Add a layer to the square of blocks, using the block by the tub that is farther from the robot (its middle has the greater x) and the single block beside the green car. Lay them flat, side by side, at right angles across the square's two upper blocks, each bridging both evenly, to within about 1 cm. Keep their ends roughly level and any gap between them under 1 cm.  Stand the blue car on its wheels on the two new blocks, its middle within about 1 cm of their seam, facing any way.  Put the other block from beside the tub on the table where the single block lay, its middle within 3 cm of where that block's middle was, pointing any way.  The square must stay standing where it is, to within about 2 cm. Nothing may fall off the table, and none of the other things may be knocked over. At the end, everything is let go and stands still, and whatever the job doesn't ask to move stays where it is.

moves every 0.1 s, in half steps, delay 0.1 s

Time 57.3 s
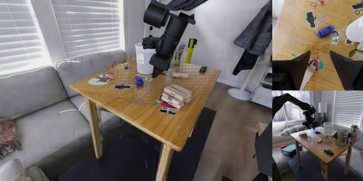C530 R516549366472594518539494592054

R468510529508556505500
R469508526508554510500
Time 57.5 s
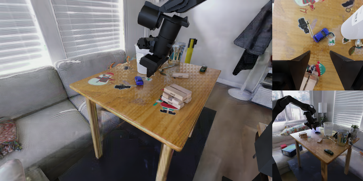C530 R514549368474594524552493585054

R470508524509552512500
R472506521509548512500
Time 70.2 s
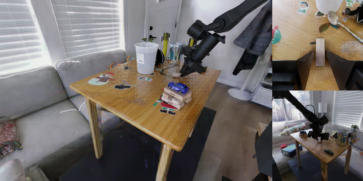C530 R554561393452587512520498598037

R498504501500500500480
R499502498500500500480
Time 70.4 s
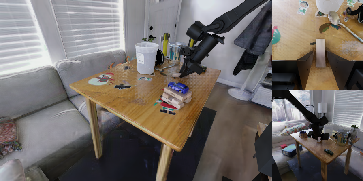C530 R553562393452587512520498598032

R500500500500500500491
hold
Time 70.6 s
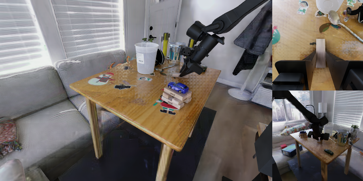C530 R553562393452587512520498598022

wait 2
R507486497500500500506
R516472496
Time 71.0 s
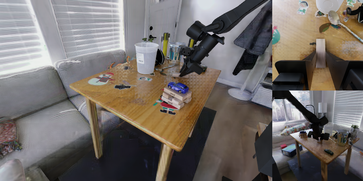C530 R554561393452587512520498598022

R528444511500490500500
R533422526501480497500
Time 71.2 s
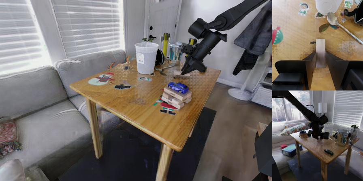C530 R555558393452587511520498598022

R521444522502486499500
R509482507
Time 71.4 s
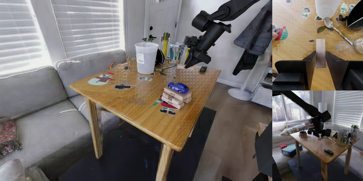C530 R559549396452587508511497599022

hold
hold
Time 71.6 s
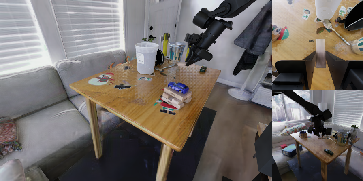C530 R559549396451587508512497599022

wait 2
R511502519500506500500
R543508569500522500500
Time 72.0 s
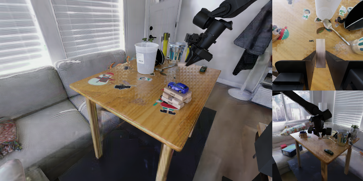C530 R560549397451587508513498599022

R584512622500540500500
R617516646500552500500
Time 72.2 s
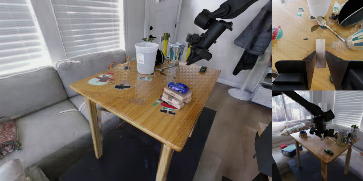C530 R565550405452587512521498598022

R620518632500548500500
R588514587500532500500
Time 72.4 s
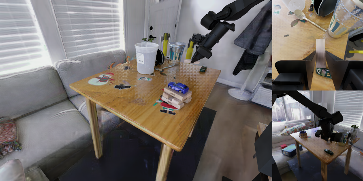C530 R577552419456587521539498592022

R537506537500514500500
R505500509
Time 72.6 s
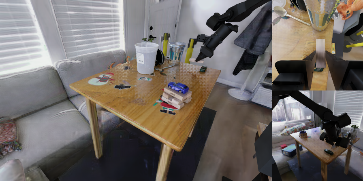C530 R585554427458587525548498588022

hold
hold
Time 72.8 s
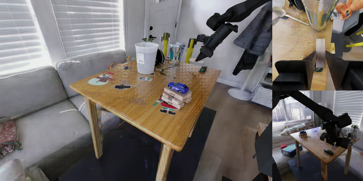C530 R584554427458587525548498588022

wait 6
R496512501
R489522504
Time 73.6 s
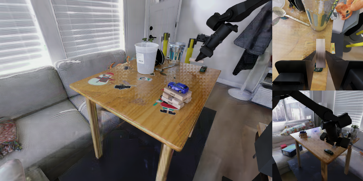C530 R584554427458587525548498588022

R488526507
R488526507
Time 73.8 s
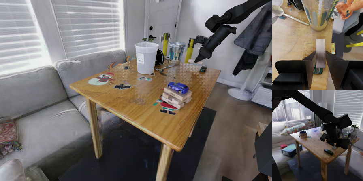C530 R583556428458587525548498588022

R491522505
R493518505
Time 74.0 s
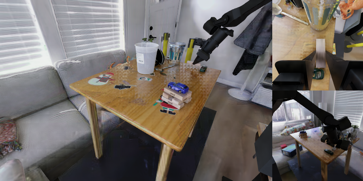C530 R582559428458587525548498588022

R494518502
R498514501
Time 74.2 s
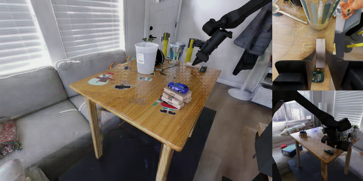C530 R582561429458587525548498588022

R500508500
R500504500500500500514
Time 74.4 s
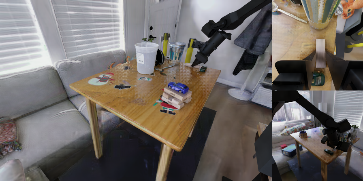C530 R581562429458587525548498588022

R500502500500500500514
R501504497500500500509
